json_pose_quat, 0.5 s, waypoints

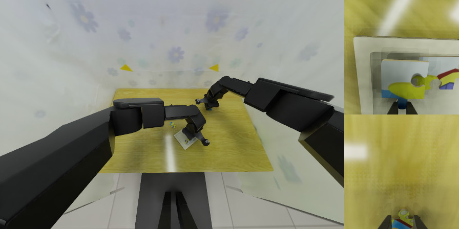R 595 -229 31, 0 0 -100, 99 15 0, 17. L 400 -87 26, -1 4 -100, -63 77 4, 6. Base. Camera 218 25 596, 49 -1 -87, 0 -100 1
{"right": {"position": [0.595, -0.229, 0.031], "rotation": [0.000, 0.653, 0.758, 0.001], "gripper": 0.017}, "left": {"position": [0.400, -0.087, 0.026], "rotation": [0.000, 0.336, -0.942, -0.019], "gripper": 0.006}, "base": [0.000, 0.000, 0.000]}

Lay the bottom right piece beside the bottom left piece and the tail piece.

{"right": {"position": [0.595, -0.230, 0.030], "rotation": [0.001, 0.653, 0.758, 0.000], "gripper": 0.018}, "left": {"position": [0.406, -0.090, 0.034], "rotation": [0.000, 0.340, -0.940, -0.015], "gripper": 0.003}}
